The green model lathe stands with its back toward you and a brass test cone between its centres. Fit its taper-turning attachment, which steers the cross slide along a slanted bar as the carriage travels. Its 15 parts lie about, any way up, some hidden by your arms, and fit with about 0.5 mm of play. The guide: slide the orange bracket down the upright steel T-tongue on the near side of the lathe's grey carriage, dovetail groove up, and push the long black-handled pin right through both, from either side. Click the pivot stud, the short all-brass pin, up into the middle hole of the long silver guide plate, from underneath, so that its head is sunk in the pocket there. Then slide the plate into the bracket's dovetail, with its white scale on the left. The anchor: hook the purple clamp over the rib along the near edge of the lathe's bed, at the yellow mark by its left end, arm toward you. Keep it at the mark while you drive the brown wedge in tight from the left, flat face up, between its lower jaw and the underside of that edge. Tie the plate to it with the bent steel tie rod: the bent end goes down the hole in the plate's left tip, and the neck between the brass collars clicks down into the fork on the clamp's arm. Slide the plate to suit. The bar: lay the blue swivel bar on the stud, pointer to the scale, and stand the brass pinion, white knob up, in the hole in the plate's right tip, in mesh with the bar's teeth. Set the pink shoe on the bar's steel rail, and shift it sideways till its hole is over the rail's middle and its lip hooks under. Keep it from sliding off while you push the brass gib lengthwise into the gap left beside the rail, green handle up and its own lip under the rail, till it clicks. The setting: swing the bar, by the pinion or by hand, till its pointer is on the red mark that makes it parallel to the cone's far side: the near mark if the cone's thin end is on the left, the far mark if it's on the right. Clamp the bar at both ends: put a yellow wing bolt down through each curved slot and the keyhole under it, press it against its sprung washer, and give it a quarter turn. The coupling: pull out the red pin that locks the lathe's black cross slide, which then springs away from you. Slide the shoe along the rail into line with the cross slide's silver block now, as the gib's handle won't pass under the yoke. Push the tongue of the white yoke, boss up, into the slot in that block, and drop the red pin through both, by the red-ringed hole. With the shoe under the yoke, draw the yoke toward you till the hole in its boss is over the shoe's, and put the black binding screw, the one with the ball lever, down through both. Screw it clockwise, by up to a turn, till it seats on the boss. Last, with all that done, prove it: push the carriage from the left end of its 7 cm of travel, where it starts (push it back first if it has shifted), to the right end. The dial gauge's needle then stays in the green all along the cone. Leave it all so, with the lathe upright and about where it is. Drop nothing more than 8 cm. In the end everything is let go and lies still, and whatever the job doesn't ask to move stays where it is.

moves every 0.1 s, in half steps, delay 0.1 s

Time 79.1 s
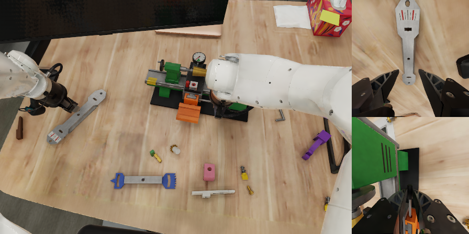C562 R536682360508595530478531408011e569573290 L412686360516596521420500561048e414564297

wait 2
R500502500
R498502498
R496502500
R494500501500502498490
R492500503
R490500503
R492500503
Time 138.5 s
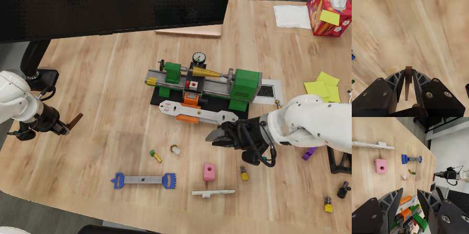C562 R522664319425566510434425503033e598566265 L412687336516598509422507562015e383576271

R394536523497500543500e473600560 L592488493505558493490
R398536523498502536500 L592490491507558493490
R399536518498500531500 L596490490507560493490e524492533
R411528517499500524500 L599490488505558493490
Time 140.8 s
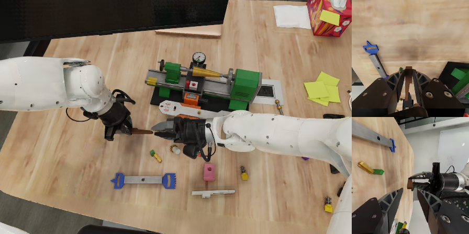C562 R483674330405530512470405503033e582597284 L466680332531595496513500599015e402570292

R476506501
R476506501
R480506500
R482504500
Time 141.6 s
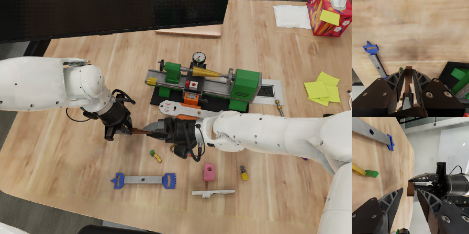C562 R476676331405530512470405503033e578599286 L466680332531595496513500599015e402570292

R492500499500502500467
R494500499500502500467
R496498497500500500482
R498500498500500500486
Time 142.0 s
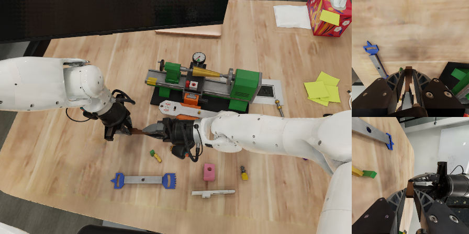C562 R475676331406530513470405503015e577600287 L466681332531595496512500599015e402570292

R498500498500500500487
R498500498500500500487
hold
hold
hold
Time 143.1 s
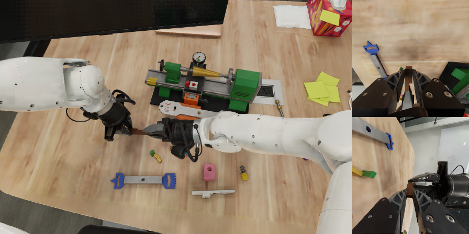C562 R475676331406530513470405503010e577600287 L466680332531595496513500599015e402570292

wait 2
R500500498500500500509
R500500498500500500509
R502500500500500500505
hold
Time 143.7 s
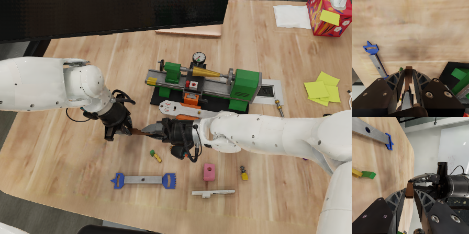C562 R475676331406530513470405504018e577600287 L466680332531595496512500599015e402570292

R505500505 L500502496
R503500506 L499504494
R503500506500500500511 L500504496
R502500504500500500511 L500502496
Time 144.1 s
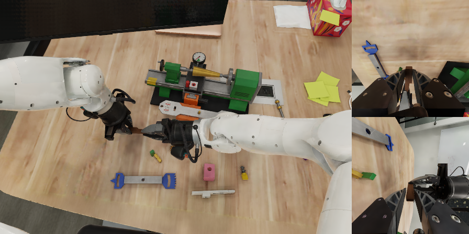C562 R475676331406530513470405504020e577600287 L466680333531595496512500599015e402570292

R500500500500500500506
hold
hold
hold
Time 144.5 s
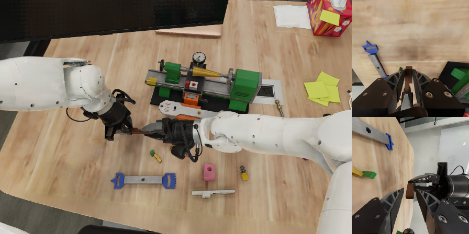C562 R475676331406530513470405504028e577600287 L466680332531595496512500599015e402570292

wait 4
R492502501
R486504504
R480504504
R478504503500500502500
R480504502
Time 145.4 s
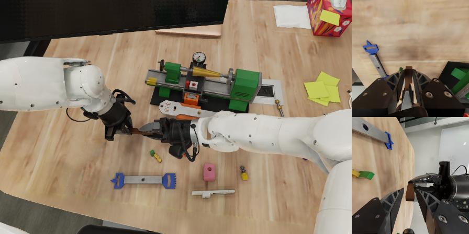C562 R473677332406530513470405504028e575600287 L466680332531595496512500599015e402570292

R484504502
R486502504
R484502504
R486502502
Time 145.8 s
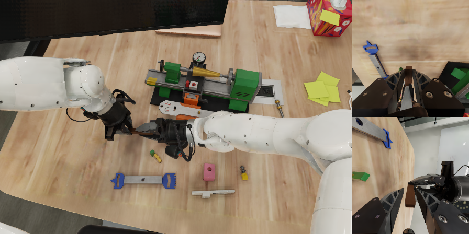C562 R470678332405530513470405504028e573602288 L466680332531595496512500599015e402570292

R488502501
R492502501500502502500
R494500501500502502482
R496500500500500502482
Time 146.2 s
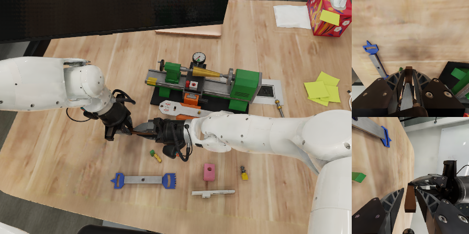C562 R469679332405530513471404504025e572603288 L466680332531595496512500599015e402570292

R496498500500500502490
R498500500500500500495
R500500500500500500495
R500500500500500500495
R500500500500500500505
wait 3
L500500500502500500520
L500500500502500500520
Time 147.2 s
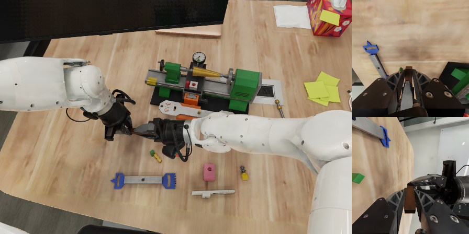C562 R468678332405529513471404504016e572603288 L466680332531595496512500599017e402570292

L500500500500500500515
hold
hold
hold
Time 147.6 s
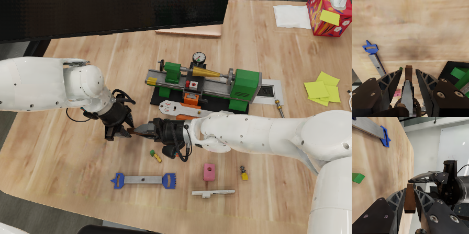C562 R468678332405529513471404504016e572603288 L466680332532595496512500599033e402570292

hold
R500500500492502501500
R500500500482506502500 L498500500
R500500500462512505500 L498496500
R502502500447516509500 L496494500
R504502500441518509500 L498492500
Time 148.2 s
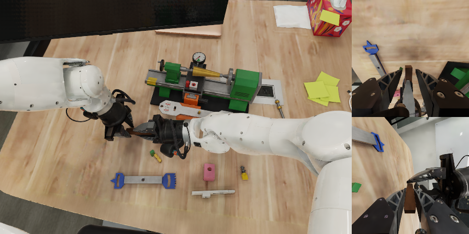C562 R468678332405529513475407525016e572604288 L466680332531595496512500599033e402570292

R504504500438520508500 L498494498
R504502500438520508500e515514488 L498494498
R502502498437520510500e515516488 L498496500
R506502497437520510500
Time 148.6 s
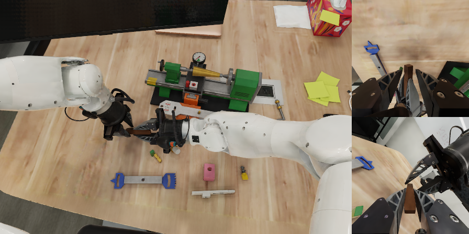C562 R468679332405529513487427567016e574605287 L466679332531595496512500599033e402569291

R503504496437518510500
R502498498437520510500
R504500500436520508500
R504500498445516509500
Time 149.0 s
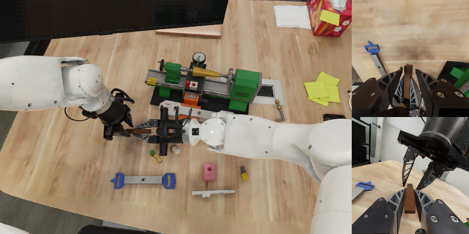C562 R468679331405529513503467594016e575607286 L466679332531595496513500599033e402569291

R504500500451516508500e514522484
R504504500466512504500e512520486
R504502500478508503500
R504502498490502501500
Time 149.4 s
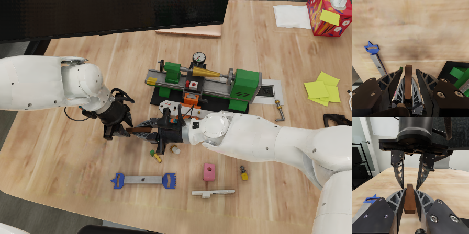C562 R468679331405529513513497599016e577610284 L466679332531595496512500599033e402569291

hold
hold
hold
hold
hold
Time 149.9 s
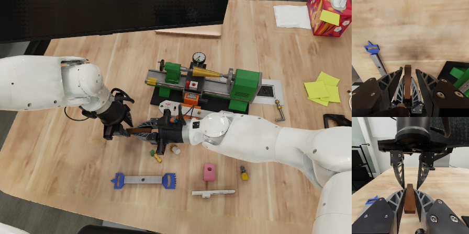C562 R468679331405529513513499599016e577610284 L466679332531595496512500599033e402569291

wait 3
L500500498500502502493
L500500498500504502493
L500502496500504502489
L500502496500504502493
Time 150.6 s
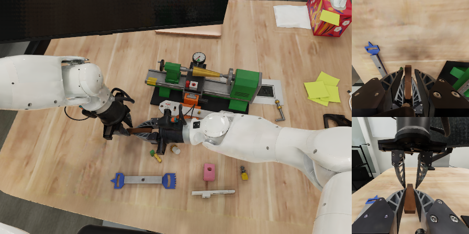C562 R468679331405529513513499599016e577610284 L465679332531595496514500599026e402569291

L500502498500504502485
L502500498500502500488
L500500500500500500494
L500500500500500500495
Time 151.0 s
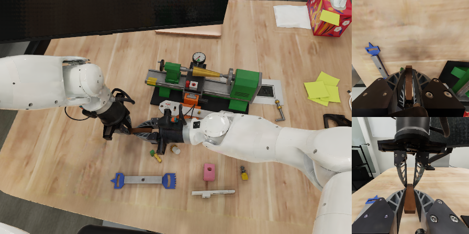C562 R468679331405529513513499599016e577610284 L465679332530595496515500599015e402569292

L500500500500500500495
L500500500500500500495
L500500500500500500504
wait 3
R500500500500500500514
R500500500500500500512
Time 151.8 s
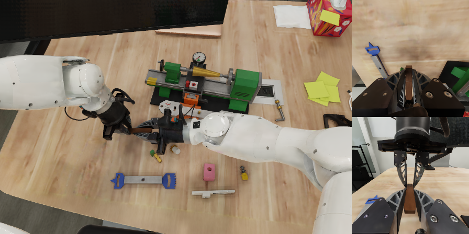C562 R468679331405529513513499599018e577610284 L465679332530595496515500599015e402569292

R500500500500500500507
hold
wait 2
R508498499
R518496498
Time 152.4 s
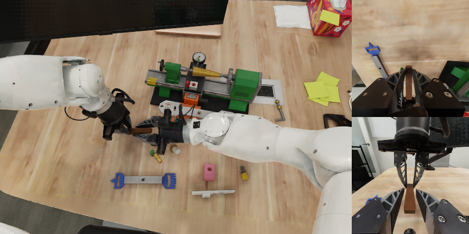C562 R468679331405529513513499599027e578610283 L465679332530595496515500599015e402569292

R538490495
R548486496
R536490502
R531490502
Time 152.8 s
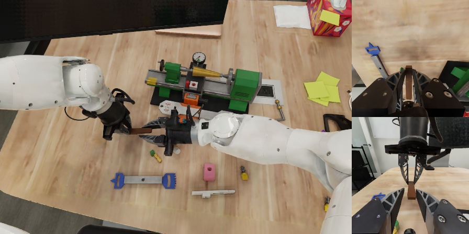C562 R475677329405528513513500599027e582608281 L465679332530595496515500599015e402569292

R528490497
R530492498
R524492501
R518494502
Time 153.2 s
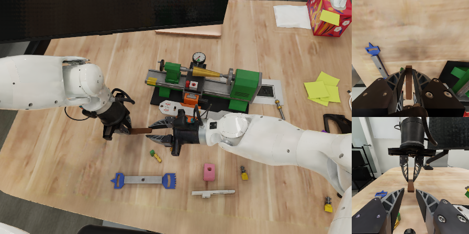C562 R480676329405528513513499599027e586606279 L465679332530595496515500599015e402569292

R516494500
R516494498e515502488
R516494500e514502486
R516498500
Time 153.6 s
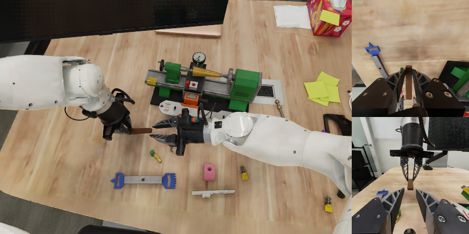C562 R483674329405528513513499599027e588606278 L465679332530595496515500599015e402569292

R510500499
R504500500
hold
hold
